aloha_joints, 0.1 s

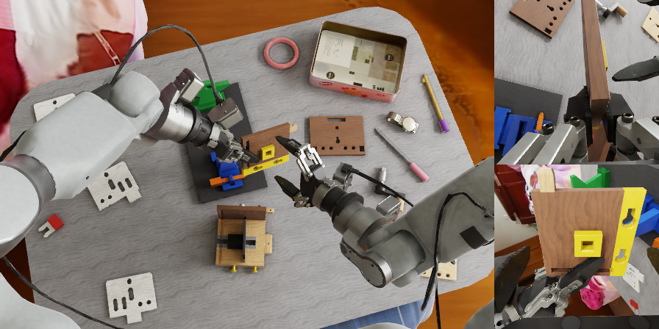R joints -139 -48 51 130 -140 23 -62, 451 -87 215, 81 45 -37, -46 11 -88, 100. L joints 134 72 -68 -78 -105 19 47, 466 -47 200, -23 -61 -76, -87 -21 44, 9. Camera 106 63 1254, 31 -9 -95, -26 -97 0
[2.331, 1.254, -1.192, -1.360, -1.824, 0.330, 0.827, 0.09, -2.426, -0.838, 0.890, 2.268, -2.441, 0.409, -1.086, 1.00]

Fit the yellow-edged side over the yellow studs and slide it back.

[2.331, 1.254, -1.192, -1.360, -1.824, 0.330, 0.827, 0.00, -2.414, -0.824, 0.871, 2.288, -2.452, 0.414, -1.092, 1.00]
